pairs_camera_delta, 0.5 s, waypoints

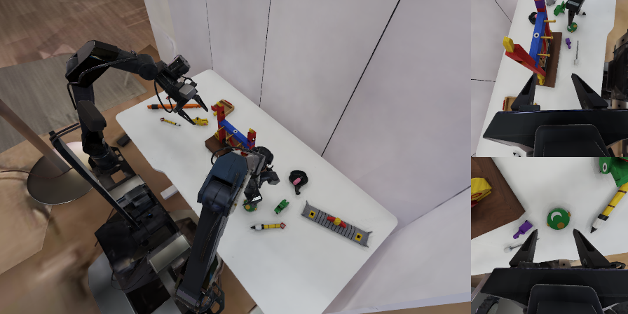R 51 147 916, 3 54 84, 34 79 -52, 69. L -136 -154 931, 65 68 34, -61 73 -30, 69. Camera 900, 0 -57 -82

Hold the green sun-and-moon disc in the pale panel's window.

R: position x=+4 y=+10 z=+5 rotation rx=-1.3 ry=-1.5 rz=+1.8 grip=+1 | L: position x=+0 y=+0 z=+0 rotation rx=+0.0 ry=+0.1 rz=+0.0 grip=+1
